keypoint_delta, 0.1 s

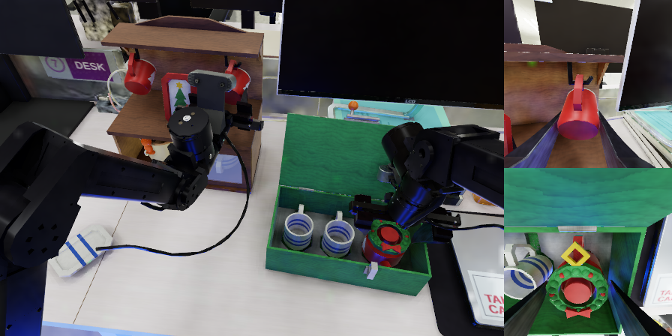R 247 534 342, 2 99 13, 98 1 -20, 82. L -40 394 584, 30 -13 95, 95 -1 -30, 54. Camera 607, 0 72 69, 100 0 0

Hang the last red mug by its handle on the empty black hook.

R500500500520500496480500504 L500500500516499495484499505
